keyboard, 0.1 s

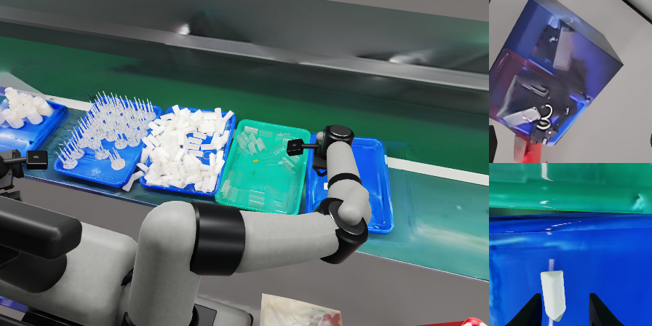R 227 851 539, 1 100 0, 18 0 98, 27. L -555 745 411, 1 100 0, 33 0 -95, 89. Camera 932, 0 83 55, 100 0 0

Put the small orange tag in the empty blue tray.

R> a11 w5 e1 x1
